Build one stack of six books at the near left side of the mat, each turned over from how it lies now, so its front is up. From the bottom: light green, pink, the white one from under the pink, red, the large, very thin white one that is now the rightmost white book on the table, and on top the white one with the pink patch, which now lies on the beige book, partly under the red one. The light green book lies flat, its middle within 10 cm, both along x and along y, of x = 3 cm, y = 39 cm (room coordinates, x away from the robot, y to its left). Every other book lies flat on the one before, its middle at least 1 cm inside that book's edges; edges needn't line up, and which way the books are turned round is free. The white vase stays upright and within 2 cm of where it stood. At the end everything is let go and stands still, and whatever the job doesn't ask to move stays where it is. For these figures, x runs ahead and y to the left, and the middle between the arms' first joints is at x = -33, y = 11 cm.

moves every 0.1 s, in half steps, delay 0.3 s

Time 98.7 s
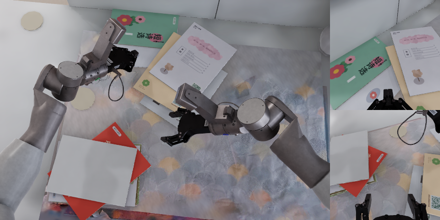C570 R499721320425565512526511596070e602669252 L479725380559556559570501429000e410684265

R548504572549452471500 L524528515
R548504572548452469500e467478537 L508510503
R546504571546454470500e464482533
R542504571547454472500
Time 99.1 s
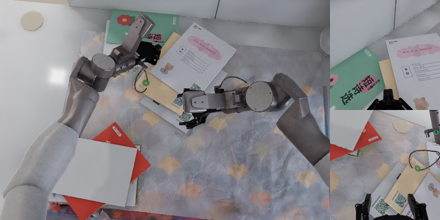C570 R508723333432572513489472595070e599662259 L494733388559556558570501428000e427682274

R543516569545454472500
R543526567543454472500
R535534552533464477500
R527536537524476483500
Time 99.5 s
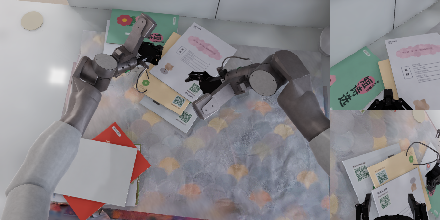C570 R518724347443580518449449569070e592657266 L494734389559556558570501428000e428682274

R514524516511488490500
R504510503
hold
hold
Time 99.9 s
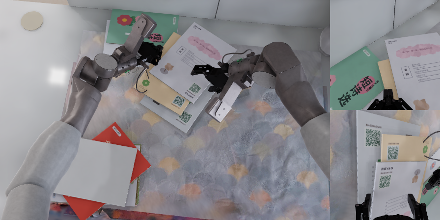C570 R524731357451584524428445542070e585656270 L494734389559556558570501428000e428682274

hold
hold
hold
hold
